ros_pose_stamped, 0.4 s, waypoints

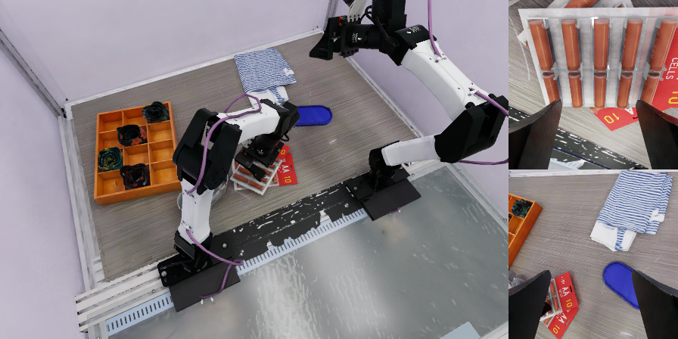R 324 -237 306, 83 39 -40, 28 -91 -31, 90. L 175 15 54, 22 19 -96, 61 -79 -2, 84. Camera -265 248 873, 47 -21 -86, -42 -91 0
right_pose: {position: {x: 0.3239, y: -0.2369, z: 0.3058}, orientation: {x: -0.834, y: -0.040, z: -0.508, w: 0.209}}
right_gripper: {position: 0.0899}
left_pose: {position: {x: 0.1748, y: 0.0148, z: 0.0541}, orientation: {x: -0.937, y: -0.317, z: -0.138, w: 0.055}}
left_gripper: {position: 0.0840}

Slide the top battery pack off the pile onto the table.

right_pose: {position: {x: 0.3240, y: -0.2370, z: 0.3059}, orientation: {x: -0.834, y: -0.040, z: -0.508, w: 0.209}}
left_pose: {position: {x: 0.1750, y: 0.0140, z: 0.0343}, orientation: {x: -0.938, y: -0.315, z: -0.138, w: 0.054}}
left_gripper: {position: 0.0828}
